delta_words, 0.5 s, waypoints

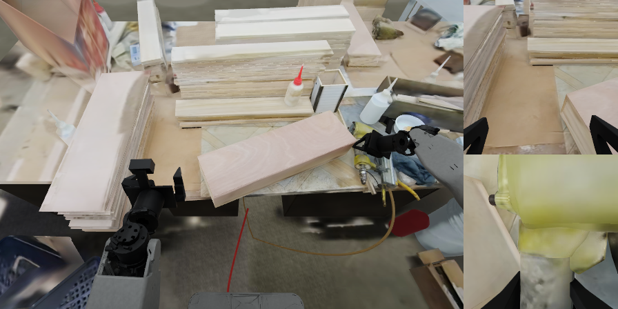R 479 716 487, -37 82 44, 86 48 -18, 34. L -181 520 275, -1 38 93, 100 -2 2, 89. Base. Camera 757, 0 84 54, 100 0 0

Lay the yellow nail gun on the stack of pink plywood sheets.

R right 18 up 102 near 7 tipaway 6 cw 3 tipright 3 close 34 L right 0
